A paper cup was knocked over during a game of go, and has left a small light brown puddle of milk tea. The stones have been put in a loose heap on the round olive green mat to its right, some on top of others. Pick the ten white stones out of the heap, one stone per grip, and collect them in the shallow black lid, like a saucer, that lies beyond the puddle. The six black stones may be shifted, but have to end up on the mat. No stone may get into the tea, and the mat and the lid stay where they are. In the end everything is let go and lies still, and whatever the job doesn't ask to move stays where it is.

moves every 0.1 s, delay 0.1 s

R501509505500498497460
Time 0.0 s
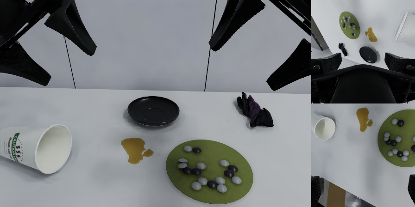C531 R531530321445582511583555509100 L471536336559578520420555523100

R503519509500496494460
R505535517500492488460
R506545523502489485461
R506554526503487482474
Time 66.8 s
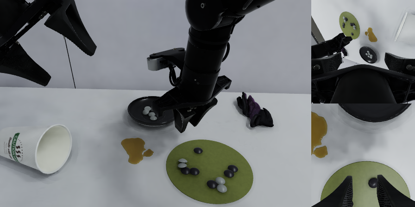C531 R520571342491598516584499555027 L471536336559578520420555523100

R524501448493504497500
R521502454493504497500
R516503464493504497500
R513504469493504497500
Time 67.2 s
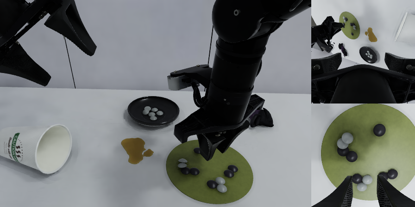C531 R528572325496600508586500550027 L471536336559578520420555523100

R510505475492504497500
R508505478492504497500
R505506484493504497500
R503508488494503498500
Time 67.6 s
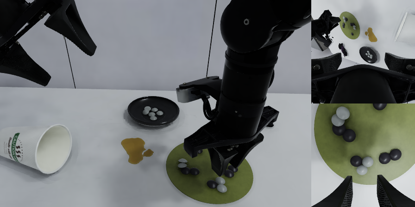C531 R532574319499600502588499547027 L471536336559578520420555523100

R501507490495502499500
R500506491495501499500
R500504492496501499500
R500503493496501499500
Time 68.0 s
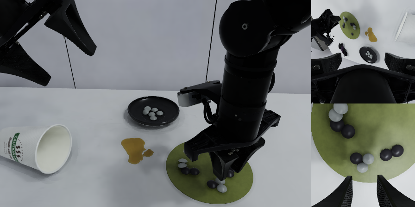C531 R532575318500600501589500546027 L471536336559578520420555523100

R500502494497501499500
R500501494497501500500
R499500495
R499500497
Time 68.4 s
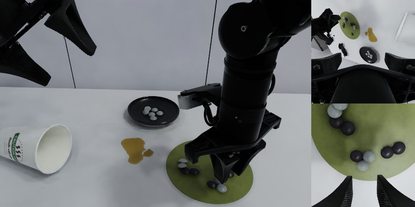C531 R532575317500600499589500545027 L471536336559578520420555523100

hold
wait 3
R501505501
R501511502
R501517502
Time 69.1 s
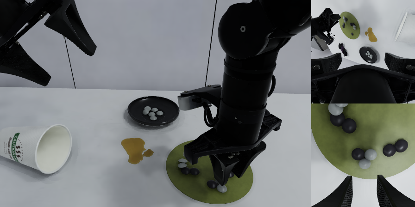C531 R532576316501600497590501544027 L471536336559578520420555523100

R501520502
R501519502
R500516502
R501511502
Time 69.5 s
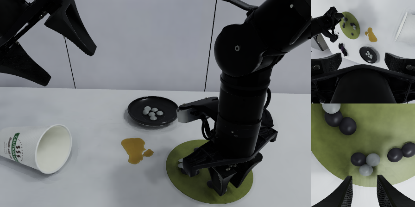C531 R532582316501600496589501545027 L471536336559578520420555523100

R501508502
R501505502
R501503502
R502502502
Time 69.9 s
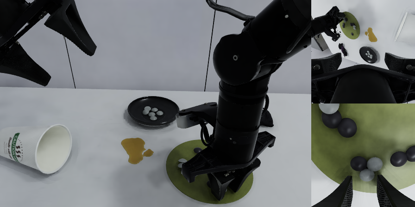C531 R532584316501600496589501545027 L471536336559578520420555523100

R502502502
R502502502
R501501502
R501501502
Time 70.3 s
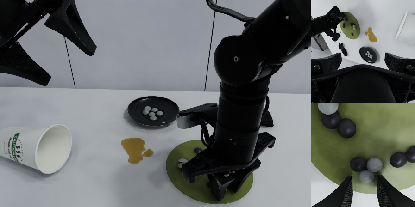C531 R532584316500600497589501545027 L471536336559578520420555523100

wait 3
R500498502
R500495502
R500496503
R500496504
R500497504
R500499504
R499500503
R498501503
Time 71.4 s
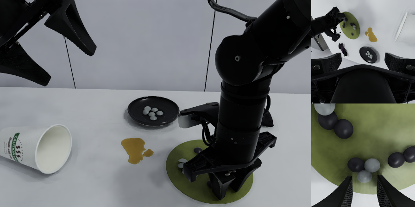C531 R533584316500600497590501544027 L471536336559578520420555523100

R498501503
R498500503
R498500503
R498500503
R498500503
R498500502
R498500502
R498500502
R498500503501499500482
R498500502501499500482
R497500502500499500490
R495500500500499500495
